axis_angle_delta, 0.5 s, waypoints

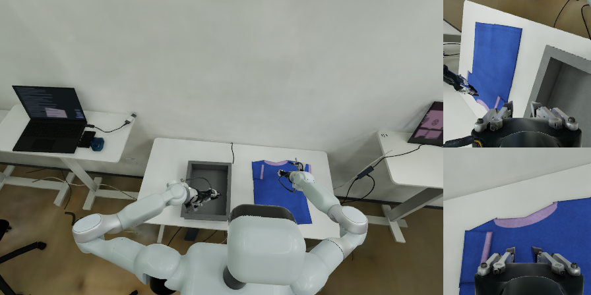R 677 -293 57, 59 23 -77, -4 -95 -32, 29. L 422 71 201, 33 -63 -71, -25 67 -70, 30. Camera -105 45 1452, 56 2 -83, 8 -100 2

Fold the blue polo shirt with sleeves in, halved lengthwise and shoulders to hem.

right position: 0.8 -20.7 -1.4; rotation: -0.94 -0.24 -0.24 20.1; gripper: 3.0
left position: 0.0 0.0 0.0
